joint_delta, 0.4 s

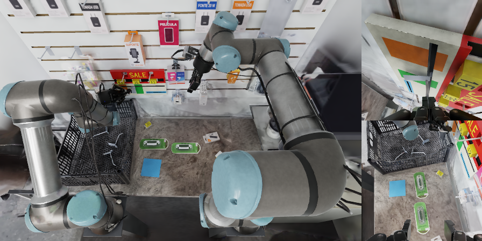R joints 91 -93 94 -92 -71 -258, 469 -75 535, 1 32 -95, 98 -18 -5, 52. L joints 96 -42 110 -224 -154 -264, 617 261 339, 49 -85 -17, 32 -1 95, 4. Camera -128 -32 1162, 55 0 -83, 0 -100 0

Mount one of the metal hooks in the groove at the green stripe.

R500500500500500500499 L471508507443530466496
